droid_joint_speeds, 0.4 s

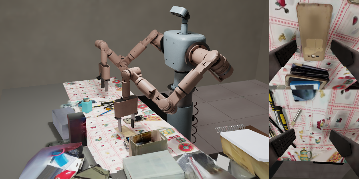R joints -52 66 88 -103 32 138 8, 430 -402 87, 1 2 -100, 6 -100 -2, 82. L joints -133 -94 147 -88 -36 113 8, 448 176 36, 0 1 -100, -96 -28 0, 82. Camera 937 1681 852, -32 -88 -34, -94 34 0

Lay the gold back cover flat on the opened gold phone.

[0.00, 0.00, 0.00, 0.00, 0.00, 0.00, 0.00, 0.01, 0.03, 0.00, 0.02, 0.05, 0.03, -0.05, 0.05, 0.00]
